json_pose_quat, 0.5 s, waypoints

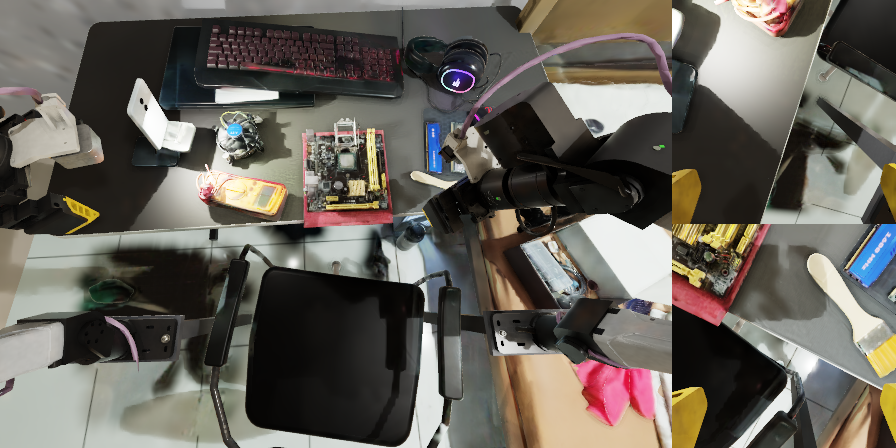R 232 -210 122, 30 17 -94, 53 -85 2, 93. L 227 367 187, 8 -23 -97, -93 -38 1, 93. Camera 56 5 547, 29 -2 -96, -1 -100 1
{"right": {"position": [0.232, -0.210, 0.122], "rotation": [0.039, -0.946, -0.275, -0.167], "gripper": 0.093}, "left": {"position": [0.227, 0.367, 0.187], "rotation": [0.072, 0.824, -0.554, 0.097], "gripper": 0.093}}

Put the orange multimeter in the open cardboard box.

{"right": {"position": [0.254, -0.131, 0.152], "rotation": [0.094, -0.906, -0.344, -0.227], "gripper": 0.094}, "left": {"position": [0.227, 0.367, 0.188], "rotation": [0.072, 0.824, -0.554, 0.096], "gripper": 0.094}}
